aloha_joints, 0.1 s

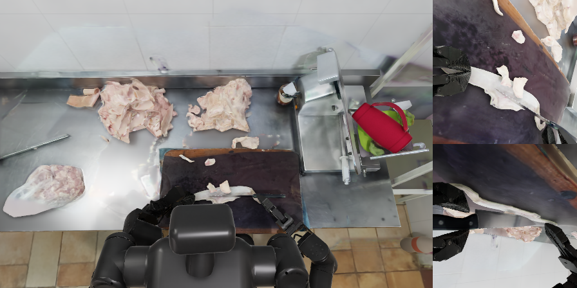R joints 46 -13 -31 -115 95 -55 -31, 250 -228 97, 75 64 -18, 5 21 98, 31. L joints 29 22 -21 -146 -31 56 -50, 261 54 52, 36 -57 -74, -85 -53 0, 0. Camera 28 -32 1343, 35 -1 -94, -1 -100 1
[0.506, 0.390, -0.358, -2.556, -0.538, 0.973, -0.877, 0.00, 0.801, -0.226, -0.543, -2.010, 1.664, -0.967, -0.540, 0.33]

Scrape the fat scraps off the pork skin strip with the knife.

[0.508, 0.390, -0.359, -2.552, -0.541, 0.980, -0.876, 0.00, 0.788, -0.234, -0.536, -1.997, 1.663, -0.966, -0.541, 0.00]
